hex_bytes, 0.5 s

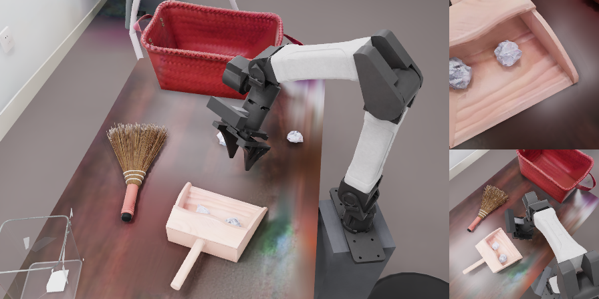R 39 757 671, -43 79 -43, -65 6 76, 52. Camera 837, 0 73 68, 100 0 0

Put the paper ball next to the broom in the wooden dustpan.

6589F96F6657774A584CC
